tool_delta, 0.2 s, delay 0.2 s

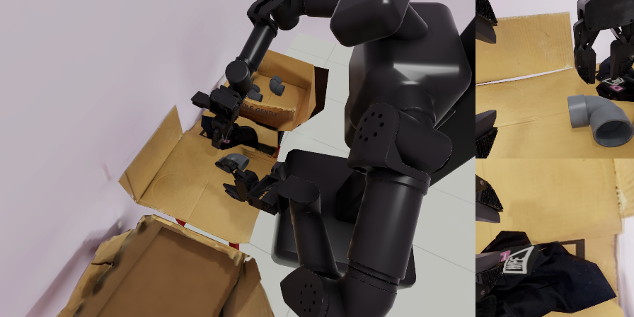R -65 899 624, -10 99 3, 53 3 85, 37. L -65 803 422, -71 46 54, 26 87 -41, 80. Camera 1031, 0 86 52, 100 0 0

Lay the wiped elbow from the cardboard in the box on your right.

R466488458502501503524 L452474501486494441499
